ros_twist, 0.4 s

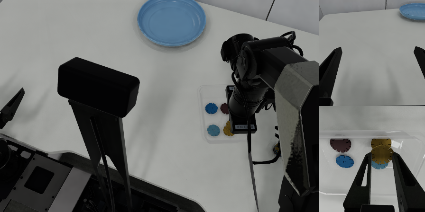R 263 -169 41, 0 2 -100, -92 -40 -1, 29. L 123 325 116, 100 -3 -3, -3 -100 -6, 97. Camera -92 -132 690, 45 18 -87, 37 -93 0

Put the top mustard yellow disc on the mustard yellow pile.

right_twist: {linear: {x: 0.000, y: 0.002, z: -0.030}, angular: {x: 0.00, y: 0.00, z: 0.00}}
right_gripper: {position: 0.027}
left_twist: {linear: {x: 0.000, y: 0.000, z: 0.000}, angular: {x: 0.00, y: 0.00, z: 0.00}}
left_gripper: {position: 0.097}
